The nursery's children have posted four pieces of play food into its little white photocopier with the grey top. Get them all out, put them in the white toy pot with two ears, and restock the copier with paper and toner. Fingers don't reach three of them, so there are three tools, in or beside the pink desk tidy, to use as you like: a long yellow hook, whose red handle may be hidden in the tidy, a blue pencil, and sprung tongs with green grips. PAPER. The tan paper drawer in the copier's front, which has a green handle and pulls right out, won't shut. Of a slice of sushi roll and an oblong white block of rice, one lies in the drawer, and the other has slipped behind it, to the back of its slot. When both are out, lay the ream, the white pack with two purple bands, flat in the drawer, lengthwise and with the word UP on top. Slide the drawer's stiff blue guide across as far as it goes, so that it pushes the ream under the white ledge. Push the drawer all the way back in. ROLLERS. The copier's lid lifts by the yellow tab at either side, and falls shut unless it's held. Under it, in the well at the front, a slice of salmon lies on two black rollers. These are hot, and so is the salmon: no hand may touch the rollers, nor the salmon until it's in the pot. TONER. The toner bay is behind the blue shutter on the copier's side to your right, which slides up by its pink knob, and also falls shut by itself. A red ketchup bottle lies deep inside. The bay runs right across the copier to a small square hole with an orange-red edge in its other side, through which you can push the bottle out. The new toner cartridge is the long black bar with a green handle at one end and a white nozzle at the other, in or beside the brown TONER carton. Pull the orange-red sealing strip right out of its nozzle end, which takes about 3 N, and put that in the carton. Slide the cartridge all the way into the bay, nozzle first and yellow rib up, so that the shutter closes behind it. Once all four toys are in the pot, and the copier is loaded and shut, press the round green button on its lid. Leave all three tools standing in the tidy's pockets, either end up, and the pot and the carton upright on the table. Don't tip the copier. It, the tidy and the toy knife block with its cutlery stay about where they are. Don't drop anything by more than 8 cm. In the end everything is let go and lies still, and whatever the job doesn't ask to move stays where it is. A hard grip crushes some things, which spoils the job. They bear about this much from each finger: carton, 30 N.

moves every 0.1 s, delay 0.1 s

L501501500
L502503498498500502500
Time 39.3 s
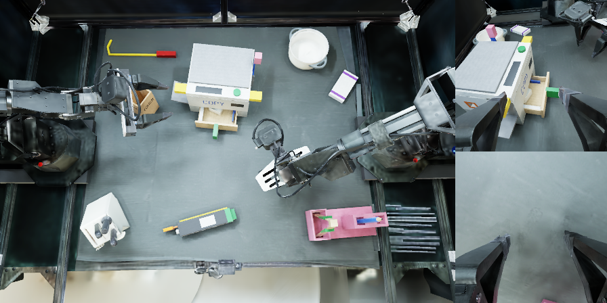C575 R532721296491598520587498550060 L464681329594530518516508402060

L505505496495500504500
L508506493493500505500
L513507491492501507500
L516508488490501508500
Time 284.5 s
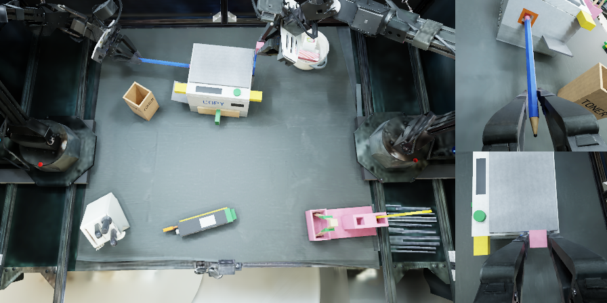C575 R514679365436577506511502599018 L436709371586540470491453412010

L509500500
L506500500
L504500501
L504500501
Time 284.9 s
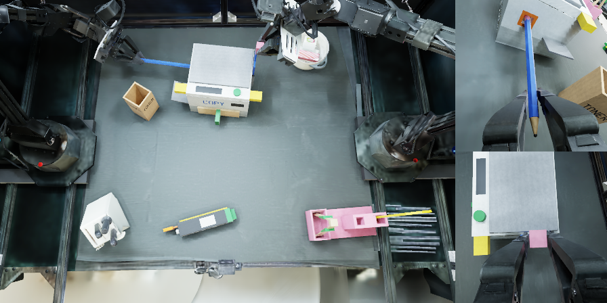C575 R514679365436577506511502599018 L437709371586540470491453412010

L504501501
L504500501
L503500502
L502501500
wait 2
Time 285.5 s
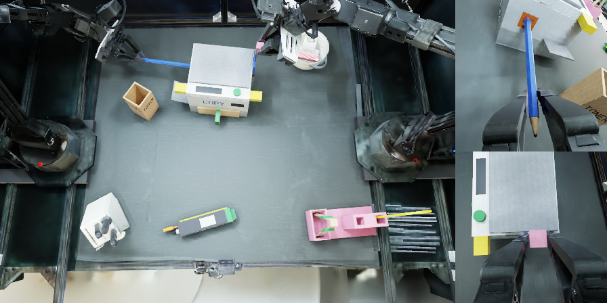C575 R514679365436577506511502599018 L438709371586540469491453412010

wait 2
L507500499
L514500498
L519500496
L519501496
L518501497
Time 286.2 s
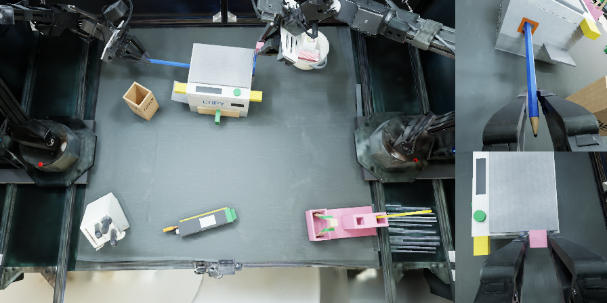C575 R514679365436577506511502599018 L443709371586540469490453412010

L518501498
L519500497
L519501497
L518500497
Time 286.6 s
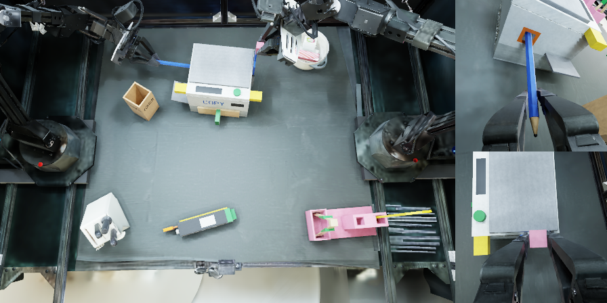C575 R514679365436577506511502599018 L450709370586540469490453412010

L518501498
L517501497
L516500498
L516499498
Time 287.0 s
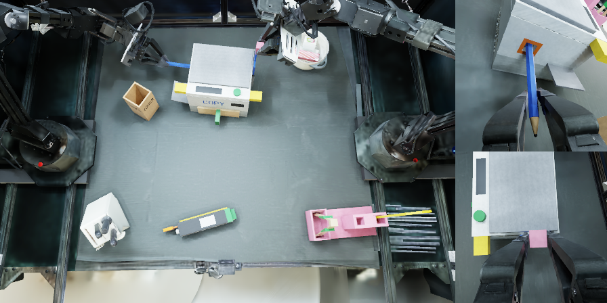C575 R514679365436577506511502599018 L456709369586540469490453412010

L515500499
L509500499
L508500499
L508500500
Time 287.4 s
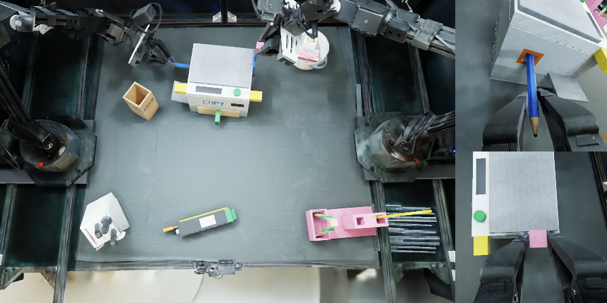C575 R514679365436577506511502599018 L460709368586540469490453412010

L508500499
L508500499
L508499499
L509499500
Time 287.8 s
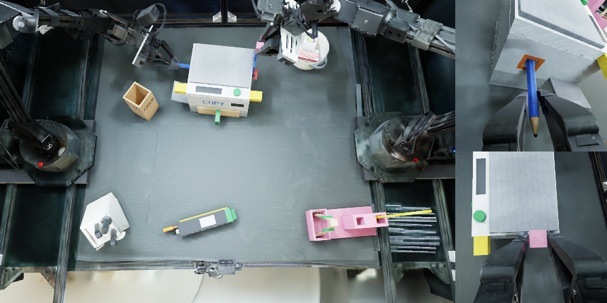C575 R514679365436577506511502599018 L463710368586540469490453412010

L507500500
L503500500
hold
hold
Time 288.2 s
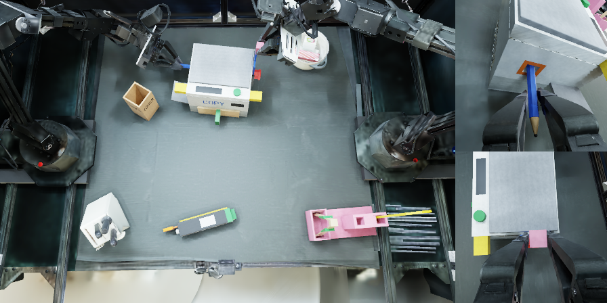C575 R514679365436577506511502599018 L465710367586540469490453412010

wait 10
R500505500
R499511500
R499510500500500500515
R500508500500500500515
R500507500500500499512
R501508499
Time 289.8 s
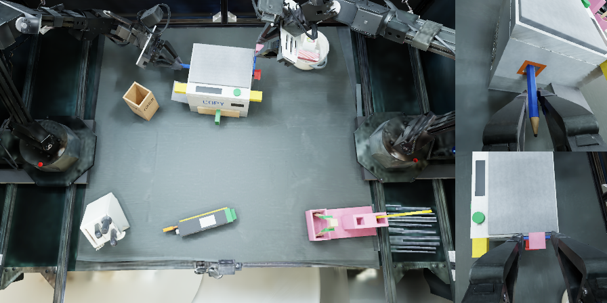C575 R513679365435576506511501599031 L465710367586540469490453412010

R501508499
R501508499
R501508499
R506499499
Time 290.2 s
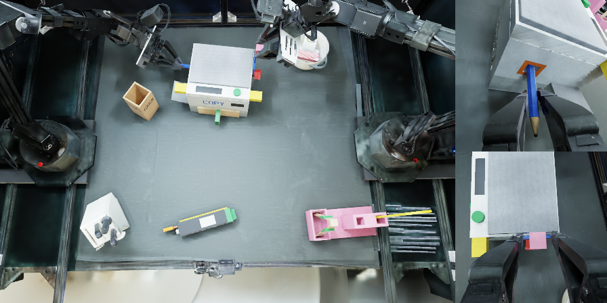C575 R513680365436576506511501599031 L465710367586540469490453412010

R511491498
R515483499500501500509
R517479500500501501508
R526490501501501506508
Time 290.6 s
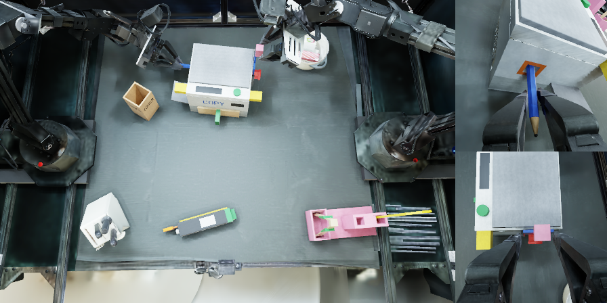C575 R516678363437577504509502600037 L465710367586540469490453412010

R534502499501501511500
R539509500501503514500
R529506501500504511500
R523514501500504511500
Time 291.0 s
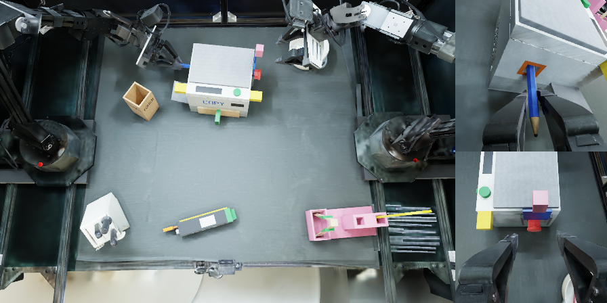C575 R527679363429570505508501600042 L465710367586540469490453412010

R521523498500502513500
R517518500500503511500
R504522503498504509500
R491527502499502508500
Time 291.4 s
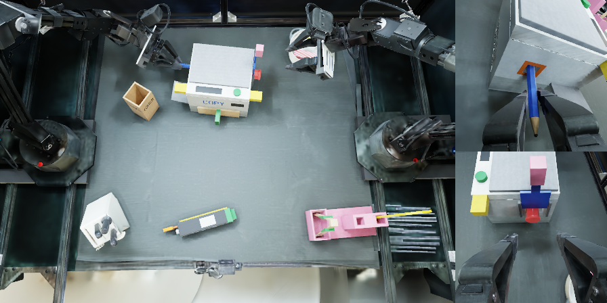C575 R533686363420560507509500600042 L465710368586540469490453412010

R487534502498501507500
R491523501497501504500
R491519500497502503500
R489518500498501503500
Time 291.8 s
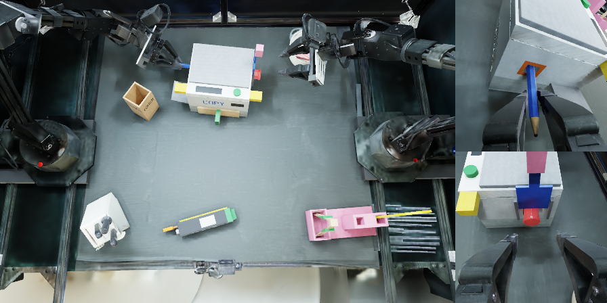C575 R529695364417555508510501600042 L465710368586540469490453412010

R489519499499500503500
R491516499498500503500
R493513499
R493510498
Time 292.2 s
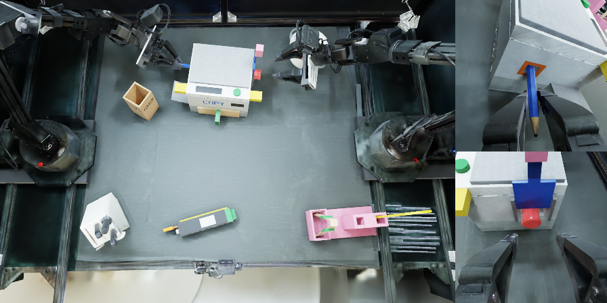C575 R526700364415553508510501599042 L465710368586540469490453412010

R494508497
R495506498499500502500
R496505499
R496505499
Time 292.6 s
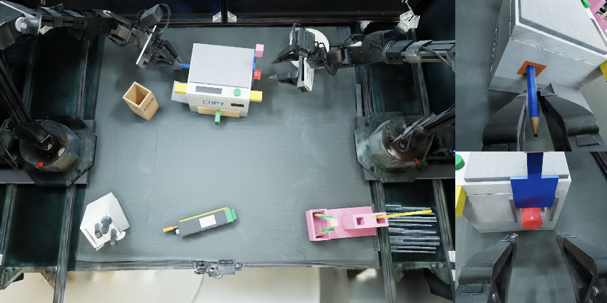C575 R524703364415552508511502599042 L465710368586540469490453412010

R496504498500499502500
R496504498
R497502498
R498501498
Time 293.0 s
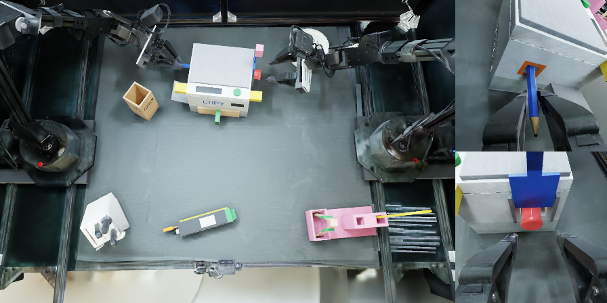C575 R523705364415551509511502599042 L465710368586540469490453412010

R499500498
R499500498
R499499498
R499499498
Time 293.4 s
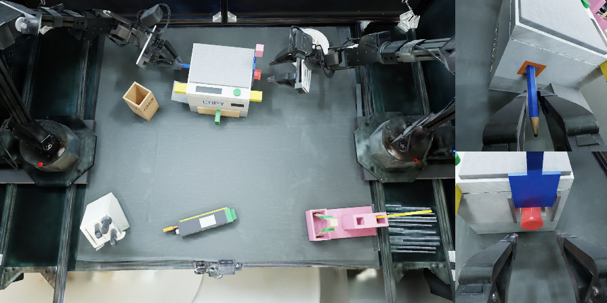C575 R523705364414551508511502599042 L465710368586540469490453412010

hold
hold
hold
hold
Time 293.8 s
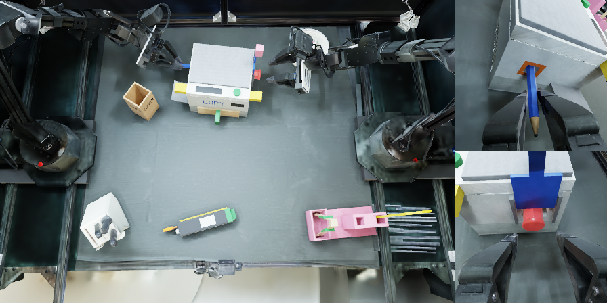C575 R523705364414551508510502599042 L465710368586540469490453412010

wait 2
R493504500
R488506500
R486506500
R486503502
R488502504
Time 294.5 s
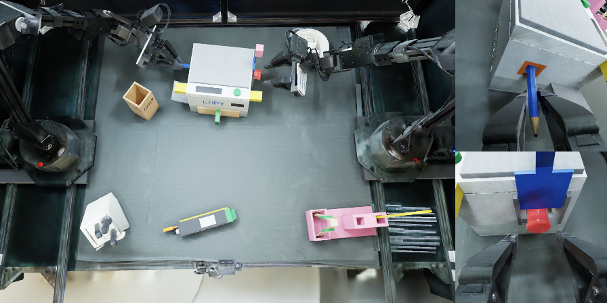C575 R520708363414551507510503599042 L465710368586540469490453412010

R489501504
R492499504
R493498504
R493498504
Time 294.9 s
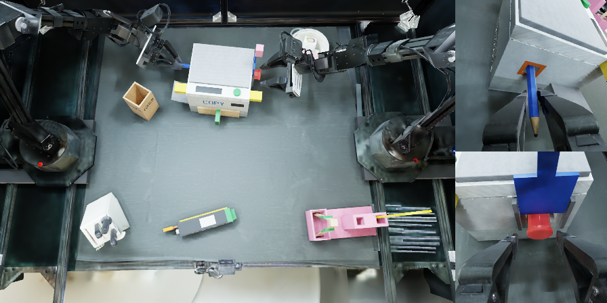C575 R518709363414551507510503599042 L465710368586540469490453412010

R492499504
R492499504
R492499503
R494498503
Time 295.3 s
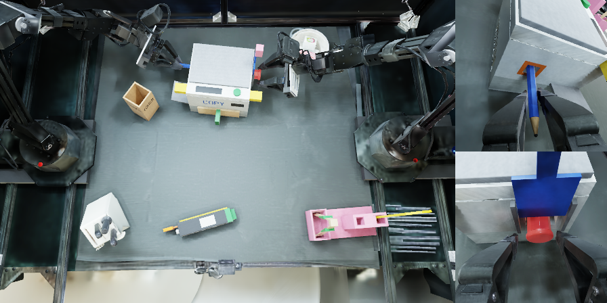C575 R516710363414551507510503599042 L465710368586540469490453412010

R495497503
R497496503
R497496503
R497496503
R497496503
R498497503
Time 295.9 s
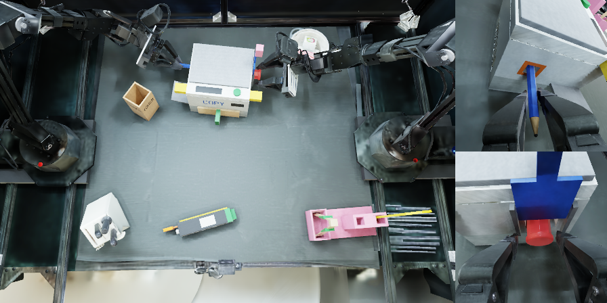C575 R515710364414551507510503599042 L465710368586540469490453412010

R498498501
R499498500
hold
hold
R500500500500500500469 L491500501
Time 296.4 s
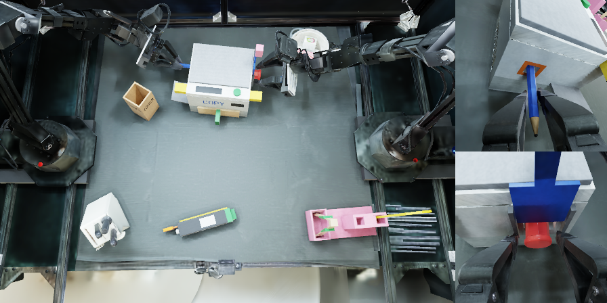C575 R515710364414551508510502599042 L465710368586540469490453412010

R500499500500500501469 L483500503
R500499500500500501481 L475500504
R500500500500500500485 L471500505
R500500500500500500485 L472500504
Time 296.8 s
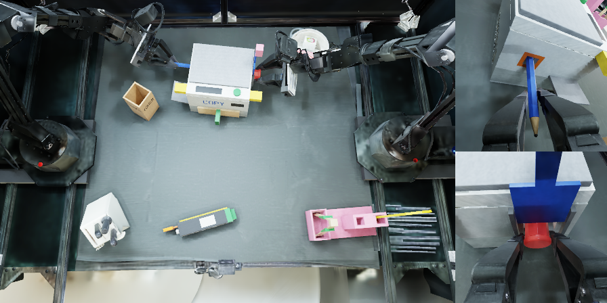C575 R515710364414550508510502599028 L460709369586540469490454412010

R501500500500500500485 L473500503
L473500502
L472500503
L472501502
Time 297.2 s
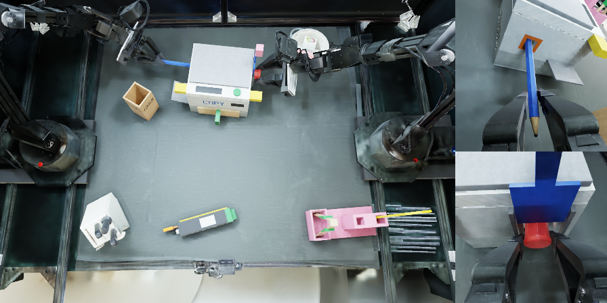C575 R515710364414550508510502599028 L451709370586541469490454412010

L472501502
R508500499 L472501502
R516500498 L472501501
R521500497 L473501502
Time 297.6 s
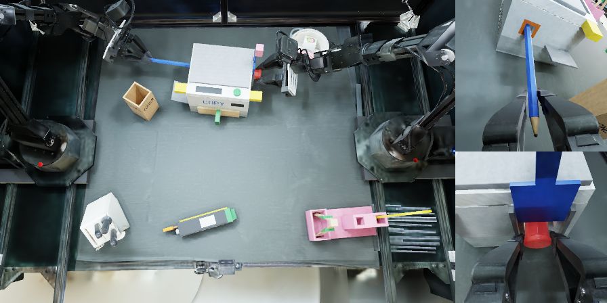C575 R516710364414550507510502600028 L442709371586541469490454412010

R523500497 L473501502
R517500498 L482501500
R516500499 L490501498
R516500498 L496501497
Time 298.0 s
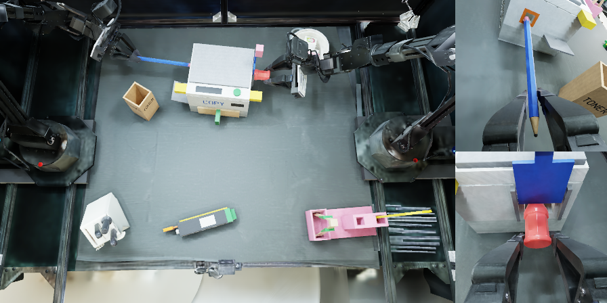C575 R522710363414550507509502600027 L435709373586541470491454412010

R516499499 L498501497
R512500499 L498501497
R510500500 L499501496
R510501499 L499501498
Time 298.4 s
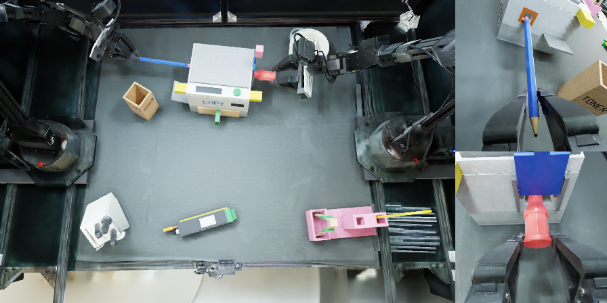C575 R526710363414550507509502600027 L434709372586541469490454412010

R510501499
R510502499
R509500500
R509501500
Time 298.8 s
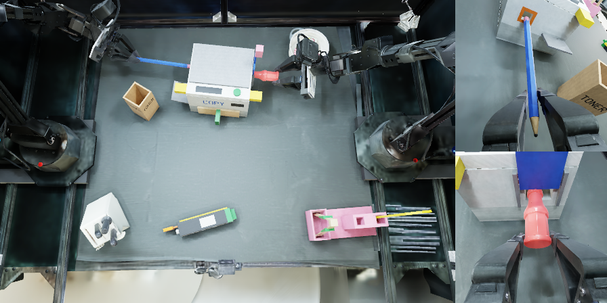C575 R528710362414550507509502600027 L434709372586540469490453412010

R509501499
R507501499
R505501499
R504502500
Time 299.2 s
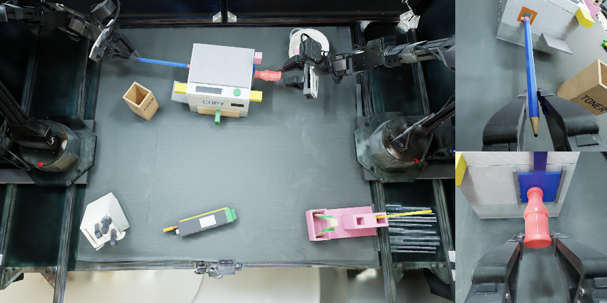C575 R529709362414550507509502600027 L434709372586540469490453412010

R504502501
R504502500
R504503499
R503502500
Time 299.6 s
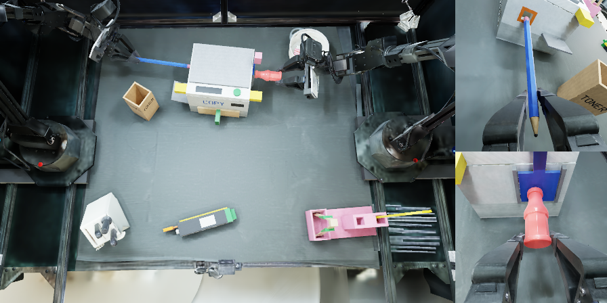C575 R530709362414550507509502600027 L434709372586540469490453412010

hold
hold
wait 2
R511497508499502496490 L495486496
R521494517498503493490 L490473492
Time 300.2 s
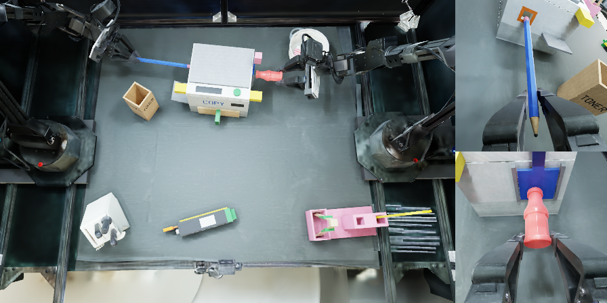C575 R531710362414551507510502600027 L434709371586540469490453412010

R528490525499504492490 L485461491
R520491521501502494490 L488471494
R520490522501502494490 L490472492502500500491
R523489524500502493490 L491468489503501501491
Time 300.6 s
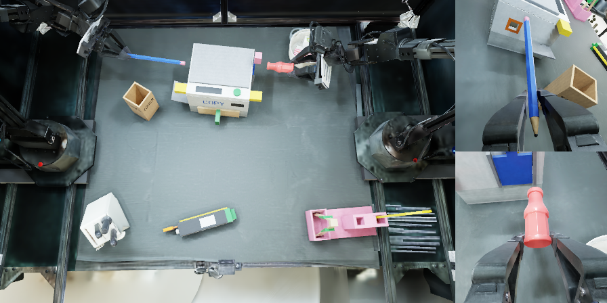C575 R539708368419558509514504599027 L430698369586540469490453412010

R528488529500503492490 L490462488503501501491
R530487531500504491490 L497465484505502501491
R530487530500503491490 L502469482506503501491
R529487529501503491490 L506472480507504502491
